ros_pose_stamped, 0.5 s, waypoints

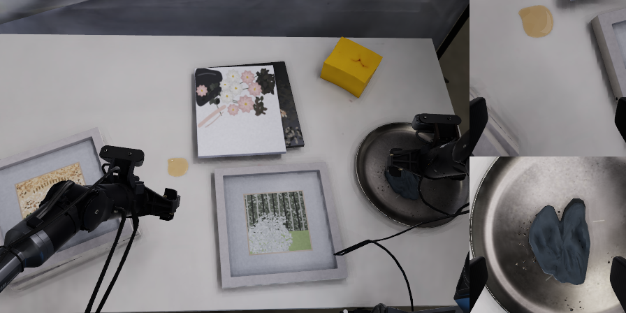R 316 -425 95, 30 -2 -95, -10 -99 -1, 98. L 263 123 118, 35 -31 -88, -29 -93 21, 100. Camera 1 3 860, 42 -6 -91, -5 -100 4
right_pose: {position: {x: 0.3158, y: -0.4247, z: 0.0955}, orientation: {x: 0.987, y: -0.052, z: 0.151, w: 0.004}}
right_gripper: {position: 0.0984}
left_pose: {position: {x: 0.2633, y: 0.1226, z: 0.1184}, orientation: {x: 0.963, y: -0.122, z: 0.199, w: 0.135}}
left_gripper: {position: 0.0998}

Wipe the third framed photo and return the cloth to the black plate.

right_pose: {position: {x: 0.3203, y: -0.4337, z: 0.0804}, orientation: {x: 0.987, y: -0.062, z: 0.145, w: 0.009}}
right_gripper: {position: 0.0994}
left_pose: {position: {x: 0.2664, y: 0.1352, z: 0.1230}, orientation: {x: 0.962, y: -0.129, z: 0.198, w: 0.139}}
